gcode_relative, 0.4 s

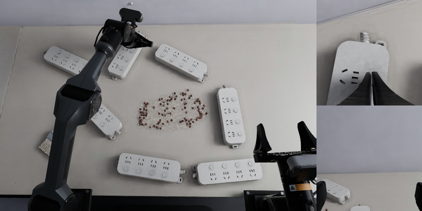R 188 -285 250, 100 8 -1, 8 -99 -9, 100. L 594 120 50, 50 -15 -85, -29 -96 0, 0. Camera 3 2 875, 36 3 -93, 1 -100 -3

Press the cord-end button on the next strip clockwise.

T2 G91 G1 X-1.2 Y0.7 Z-6.6 A0.2 B0.7 C-0.4 S0.0
